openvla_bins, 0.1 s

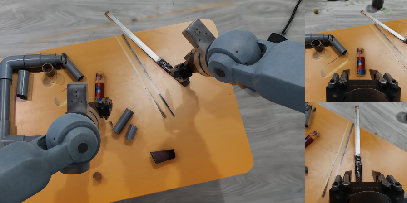R 65 -91 1094, -29 -2 96, 71 -68 20, 49. L -141 -7 1079, 1 -26 97, 100 1 -1, 49. Camera 1084, 0 -28 -96

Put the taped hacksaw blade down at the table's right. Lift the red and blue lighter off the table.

125 125 130 129 128 124 119 128 127 129 130 127 127 118
